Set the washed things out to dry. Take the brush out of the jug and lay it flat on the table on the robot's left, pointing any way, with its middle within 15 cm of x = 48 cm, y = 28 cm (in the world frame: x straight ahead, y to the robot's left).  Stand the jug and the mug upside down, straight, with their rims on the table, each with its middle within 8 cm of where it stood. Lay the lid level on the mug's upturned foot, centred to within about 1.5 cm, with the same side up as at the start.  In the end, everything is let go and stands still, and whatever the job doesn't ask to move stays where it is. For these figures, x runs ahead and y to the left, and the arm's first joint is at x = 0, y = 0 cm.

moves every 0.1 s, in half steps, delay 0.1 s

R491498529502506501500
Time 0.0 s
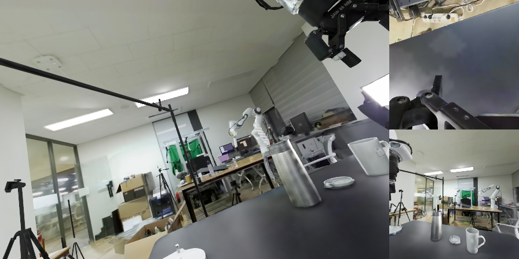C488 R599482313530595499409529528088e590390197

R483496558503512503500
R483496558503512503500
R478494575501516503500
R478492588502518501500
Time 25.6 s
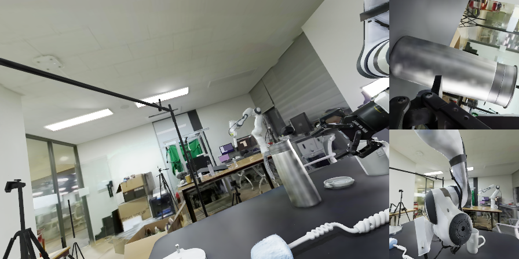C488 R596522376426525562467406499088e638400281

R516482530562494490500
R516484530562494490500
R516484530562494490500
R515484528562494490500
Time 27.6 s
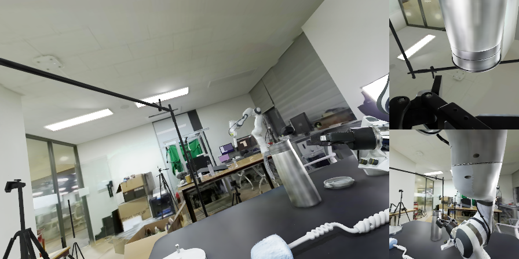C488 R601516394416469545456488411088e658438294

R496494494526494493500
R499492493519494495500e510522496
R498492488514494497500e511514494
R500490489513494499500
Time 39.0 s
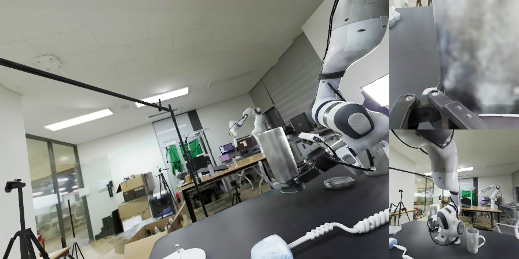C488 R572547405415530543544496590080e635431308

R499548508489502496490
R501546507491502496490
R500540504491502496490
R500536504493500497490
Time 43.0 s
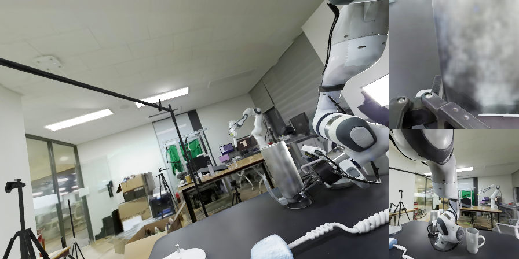C488 R573558406416534542545501589089e634438311

R576462462
R567460462
R568456460
R565456457
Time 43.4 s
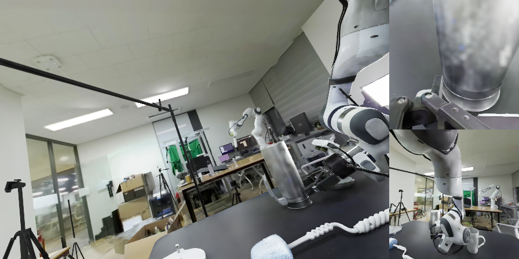C488 R583556402416534543546500589089e638435308

R552460461
R549466468498496484500
R549470474496496468500
R546474482493494454500
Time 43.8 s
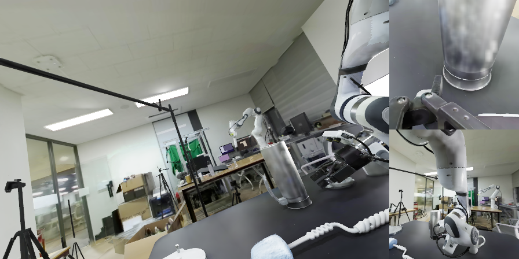C488 R594552397418538542545498589089e640428304

R546476486492494445500
R543478489492492441500
R541482490490490440500
R541484490492490441500
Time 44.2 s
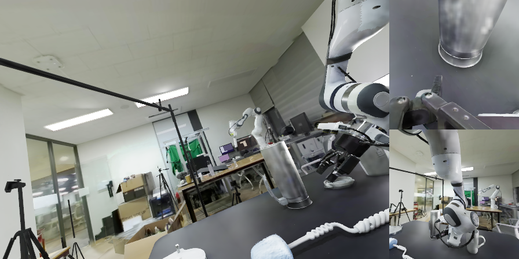C488 R602551396429560538540490591089e633418302

R542488493491490442500
R542490493493490443500
R542490493493488443500
R540490492495488444500
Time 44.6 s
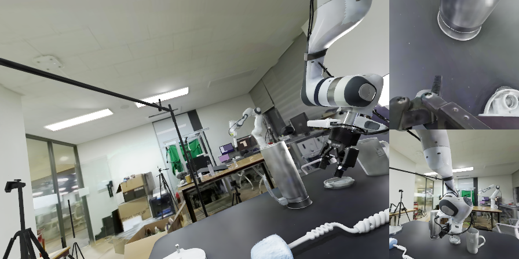C488 R608550395445577532532484593089e625412302

R537490493495486444500
R537490493496486447500
R535490493496484447500
R535488493498484447500
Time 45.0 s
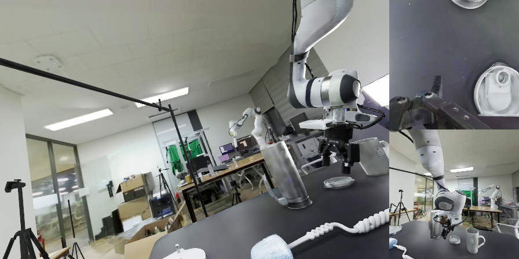C488 R616550394469592526518479596089e614408302

R535488493500484446500
R533488494500482446500
R529488492499482448500
R527488492501480449500
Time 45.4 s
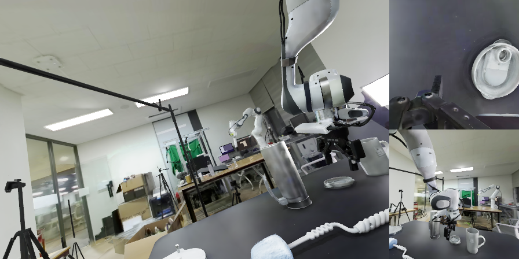C488 R622550393493597522503478597089e602406302

R526488493501480449500
R528490494504480448500
R528492494504478448500
R529496497505478446500
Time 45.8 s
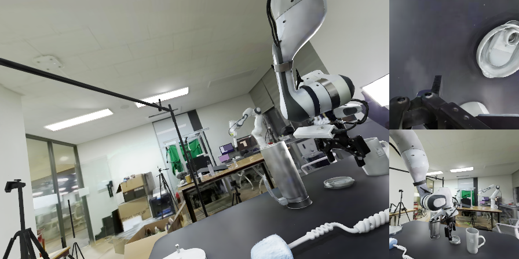C488 R627548391515596523488479597089e589407302

R529500499505476446500
R528500500507476445500
R529500503507476445500
R528498505509474445500
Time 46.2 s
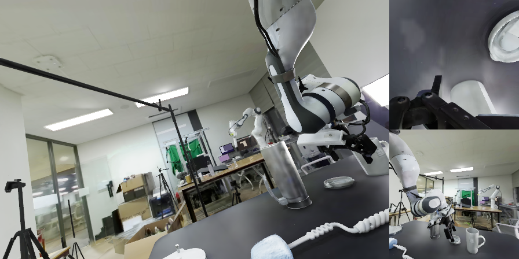C488 R631547389534591526475482595089e574412301

R529496507510474444500
R529494507510472444500
R529494509512472442500
R526492510514472443500
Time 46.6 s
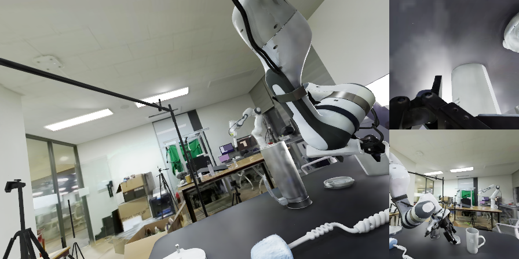C488 R635547386552579533461488591089e557424299

R523490512515474446500
R517490516513480456500
R516488519513480458500
R513486520515480458500
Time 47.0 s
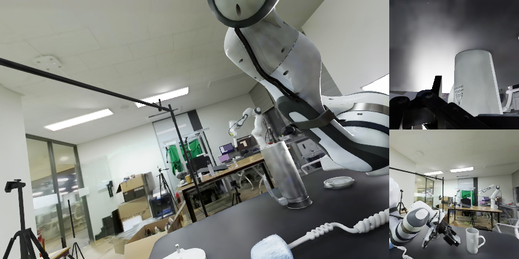C488 R639548384565563542449495586089e542443294

R514484523515480463500
R514486525513482467500
R507488525512486477500
R501488524509488484500
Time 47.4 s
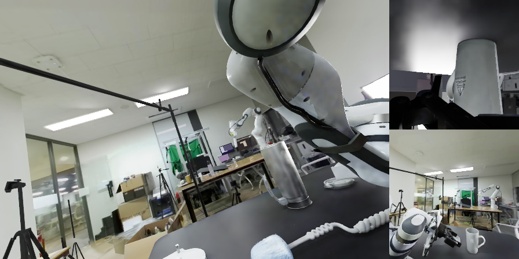C488 R642547384571551548444500583089e535457289

R494490526506492490500
R490490526506492496500
R487490527505494498500
R485492526505494498500
